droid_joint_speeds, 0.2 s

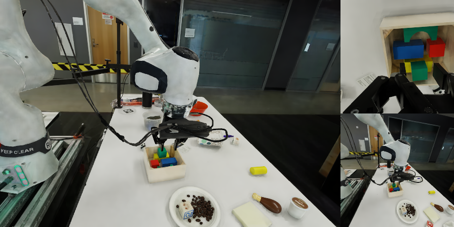R joints -18 2 12 -144 23 144 -117, 454 -13 107, -1 24 -97, -100 -6 -1, 46. Camera 351 -505 463, 18 90 -40, 98 -16 9

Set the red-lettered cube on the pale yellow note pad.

[-0.07, 0.19, -0.11, 0.25, -0.20, -0.04, 0.31, 0.33]
